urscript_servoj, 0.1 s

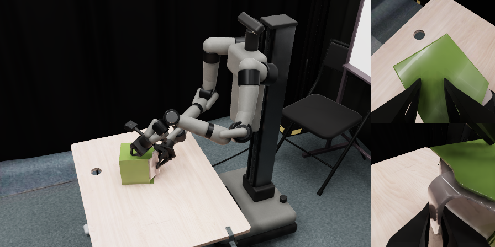R joints 2 7 -41 -100 1 23 -4, 489 146 70, 67 65 -34, 69 -72 0, 14. L joints -23 29 -17 -108 -3 61 -52, 570 121 154, 39 -48 -79, -78 -63 -1, 39. Camera 846 1495 1245, -28 -77 -56, -94 34 0
servoj([0.0366, 0.1254, -0.7093, -1.7428, 0.0188, 0.4025, -0.0627]) # right
rq_move(214) # right
servoj([-0.4002, 0.5011, -0.3030, -1.8917, -0.0476, 1.0680, -0.9136]) # left
rq_move(146) # left

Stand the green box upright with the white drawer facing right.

servoj([0.0459, 0.1192, -0.7010, -1.7432, 0.0056, 0.4029, -0.0719]) # right
rq_move(255) # right
servoj([-0.3922, 0.4991, -0.3132, -1.8864, -0.0542, 1.0705, -0.9064]) # left
rq_move(141) # left
